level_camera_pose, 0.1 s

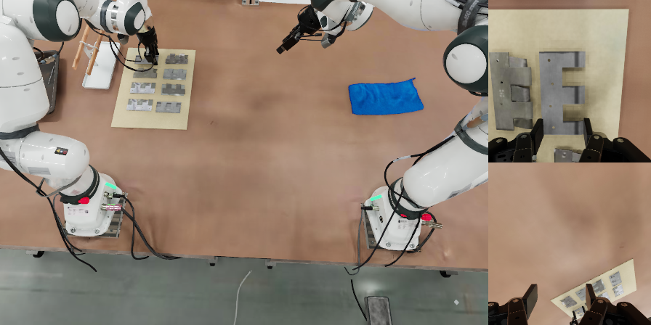R 151 838 785, -56 83 1, -41 -27 -87, 62. L -362 1043 901, 2 100 -2, 1 2 100, 51. Camera 1067, 2 93 37, 100 -2 0
R538709446444583501459473413062 L409761475502600498501502600051

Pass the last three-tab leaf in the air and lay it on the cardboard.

R541708447450587501456476414063 L410761478500600501503499600032
